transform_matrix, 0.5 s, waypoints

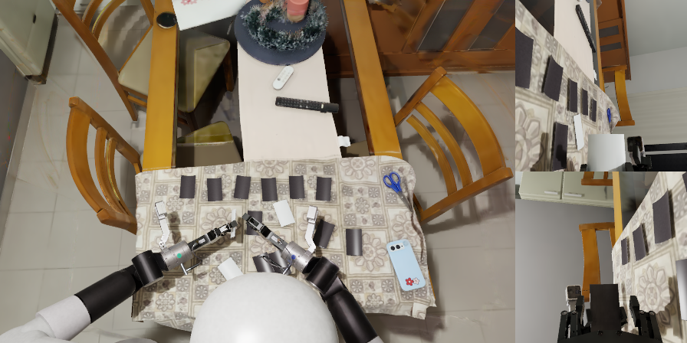R 388 24 112, 63 77 -13, -1 -16 -99, 57. L 372 82 106, 51 -84 -19, -3 -24 97, 48. Camera 75 1 1243, 38 0 -92, 0 -100 0
right matrix: 0.779 -0.008 0.626 0.388 -0.619 -0.162 0.768 0.024 0.095 -0.987 -0.131 0.112; gripper: 0.057
left matrix: 0.862 -0.028 0.506 0.372 0.486 -0.239 -0.841 0.082 0.144 0.971 -0.192 0.106; gripper: 0.048

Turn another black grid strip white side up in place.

right matrix: 0.831 0.020 0.556 0.361 -0.503 -0.402 0.765 -0.003 0.239 -0.915 -0.324 0.112
left matrix: 0.871 -0.097 0.481 0.374 0.356 -0.550 -0.755 0.085 0.338 0.829 -0.445 0.095; gripper: 0.043
